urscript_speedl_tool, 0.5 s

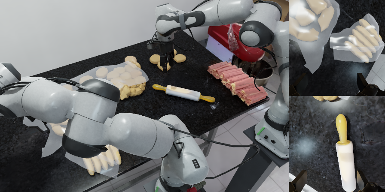R 139 873 1065, 13 95 -30, 45 21 87, 88. L -450 828 653, 35 93 -3, 85 -33 -41, 88. Camera 1057, 0 72 70, 100 0 0

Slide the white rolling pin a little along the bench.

speedl(in_tool([-0.102, 0.008, 0.022, -0.25, 0.24, -0.07]), a=5) # right
rq_move(0) # right
speedl(in_tool([0.000, 0.000, 0.000, 0.00, 0.00, 0.00]), a=5) # left
rq_move(0) # left
